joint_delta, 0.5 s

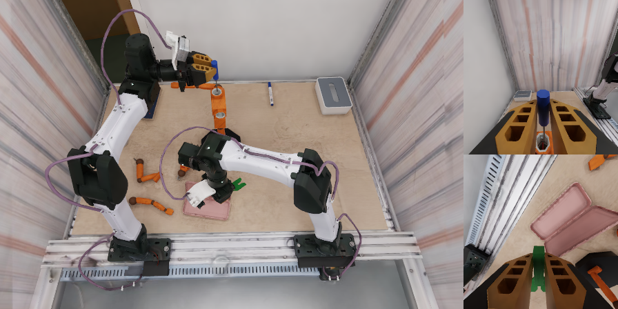R joints 66 115 103 -81 -6 -60, 136 38 140, -12 -1 -99, 80 59 -10, 14. L joints -14 100 96 8 74 0, 387 46 432, 3 -100 2, -100 -3 -5, 15. Camera -171 4 939, 50 -1 -87, -2 -100 0

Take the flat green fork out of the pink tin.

R443380284627552189486 L500500500500500500485
